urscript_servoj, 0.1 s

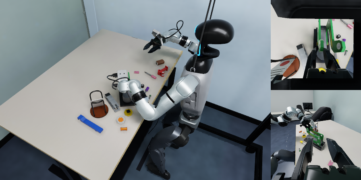R joints -37 -67 10 2 57 22 61, 314 -107 224, 30 94 -17, 95 -31 0, 36. L joints -41 42 -7 -15 2 67 -67, 328 134 116, 44 -55 -71, -79 -62 0, 19. Camera -94 711 843, 35 -59 -73, -86 -52 1
servoj([-0.6398, -1.1662, 0.1739, 0.0280, 1.0010, 0.3821, 1.0643]) # right
rq_move(142) # right
servoj([-0.7123, 0.7284, -0.1271, -0.2596, 0.0262, 1.1776, -1.1774]) # left
rq_move(195) # left

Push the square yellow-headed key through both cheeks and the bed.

servoj([-0.7096, 0.7659, -0.0968, -0.2915, 0.0152, 1.1975, -1.2161]) # left
rq_move(186) # left
